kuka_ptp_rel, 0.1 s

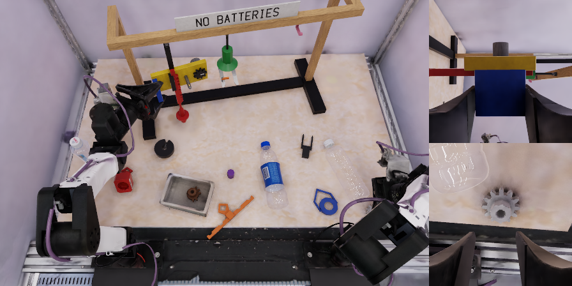R joints -53 64 40 -57 -16 -56, 116 -431 69, 29 5 -96, 7 -100 -3, 46. L joints 1 78 37 41 27 -90, 404 205 265, 90 -43 0, 1 0 100, 50. Camera -157 16 960, 49 4 -87, 1 -100 -4

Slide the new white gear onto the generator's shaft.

R: PTP_REL {A1 0.49, A2 0.84, A3 -0.47, A4 1.12, A5 0.25, A6 0.48}
R: GRIP(46.1)
L: GRIP(7.6)
